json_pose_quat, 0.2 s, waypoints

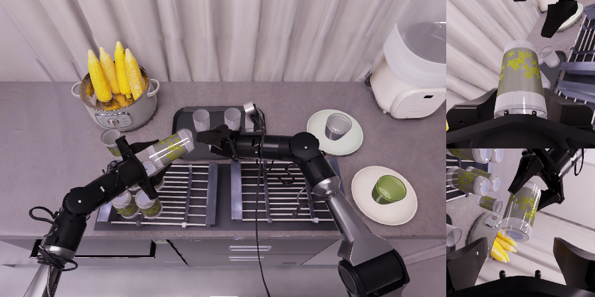R 366 27 289, 24 94 -26, -21 31 93, 83. L 356 153 253, 72 -58 -36, -66 -44 -60, 61. Camera 10 -11 859, 51 1 -86, -1 -100 -1
{"right": {"position": [0.366, 0.027, 0.289], "rotation": [0.162, -0.013, 0.793, 0.587], "gripper": 0.083}, "left": {"position": [0.356, 0.153, 0.253], "rotation": [0.007, -0.636, 0.527, -0.564], "gripper": 0.061}}

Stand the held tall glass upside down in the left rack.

{"right": {"position": [0.362, 0.031, 0.286], "rotation": [0.118, 0.004, 0.779, 0.616], "gripper": 0.084}, "left": {"position": [0.352, 0.138, 0.260], "rotation": [-0.044, -0.647, 0.492, -0.581], "gripper": 0.047}}
